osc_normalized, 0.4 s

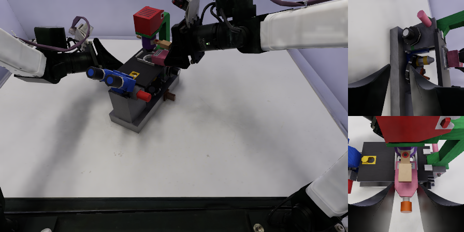R 390 -42 172, 45 81 -38, 87 -48 0, 42. L 454 119 81, 56 -78 -27, -32 -51 80, 37. Camera -85 -25 483, 64 -4 -76, -3 -100 3

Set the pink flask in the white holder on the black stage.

[0.048, 0.047, -0.009, 0.005, -0.014, -0.001, 1.00, 0.000, 0.000, 0.000, 0.000, 0.000, 0.000, 0.17]
